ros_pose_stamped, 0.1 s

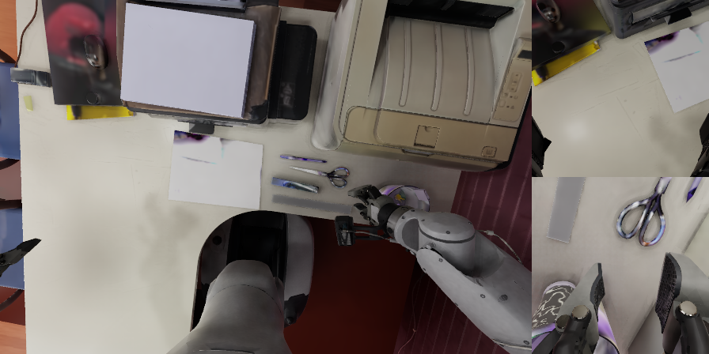R 313 -264 123, 9 33 -94, 92 32 20, 42. L 259 446 359, 76 -33 -55, -40 -92 -1, 121. Camera 438 -35 747, -14 3 -99, 8 -100 -5
right_pose: {position: {x: 0.3133, y: -0.2643, z: 0.1226}, orientation: {x: -0.559, y: -0.811, z: -0.163, w: 0.054}}
right_gripper: {position: 0.0418}
left_pose: {position: {x: 0.2594, y: 0.4461, z: 0.3592}, orientation: {x: 0.863, y: -0.182, z: 0.463, w: 0.093}}
left_gripper: {position: 0.1206}

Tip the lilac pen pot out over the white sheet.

right_pose: {position: {x: 0.3195, y: -0.2943, z: 0.1428}, orientation: {x: -0.489, y: -0.862, z: -0.131, w: -0.024}}
right_gripper: {position: 0.0427}
